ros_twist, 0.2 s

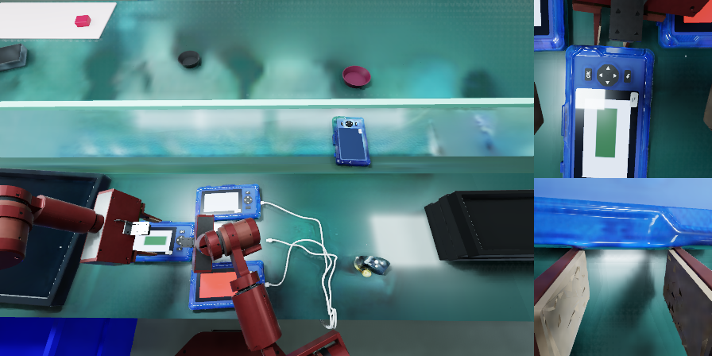R 495 45 25, 20 38 -91, 98 1 22, 32. L 476 116 179, 3 -34 -94, -100 -6 0, 74. Camera 354 -176 767, 43 2 -90, 1 -100 -2

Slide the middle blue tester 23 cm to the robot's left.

right_twist: {linear: {x: -0.007, y: 0.054, z: -0.004}, angular: {x: 0.10, y: 0.00, z: -0.03}}
right_gripper: {position: 0.030}
left_twist: {linear: {x: 0.000, y: 0.000, z: 0.000}, angular: {x: 0.00, y: 0.00, z: 0.00}}
left_gripper: {position: 0.074}
